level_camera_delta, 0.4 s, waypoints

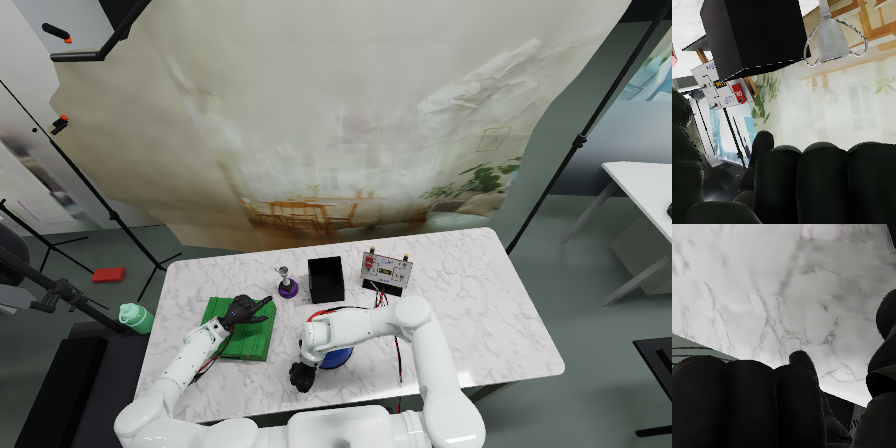R -164 1228 290, -3 96 26, 50 -21 84, 63, tips -16 -100 207, -11 -178 205, -9 -122 125, 3 -126 100, 12 -120 79. L -294 1102 490, 74 62 25, 25 -60 76, 62, tips -41 102 222, -32 175 205, -22 124 120, -8 125 110, 5 126 101. Camera 1296, -2 78 62, 100 3 0

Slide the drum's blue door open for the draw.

R555498480498496507502t500501500i500500500 L500500500500500500502t500500500i501499500
